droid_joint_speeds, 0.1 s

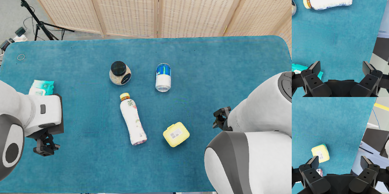R joints 8 -29 0 -149 3 116 33, 358 -192 286, -7 3 -100, -95 -32 6, 85. L joints 5 -32 2 -154 0 121 37, 358 291 280, 1 -2 -100, -97 -26 0, 85. Camera 256 1 884, 35 5 -94, 7 -100 -3

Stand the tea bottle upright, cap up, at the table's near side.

[0.17, 0.36, 0.04, 0.19, 0.07, 0.09, -0.43, 0.00, 0.15, 0.30, 0.01, 0.08, 0.04, 0.24, -0.33, 0.00]
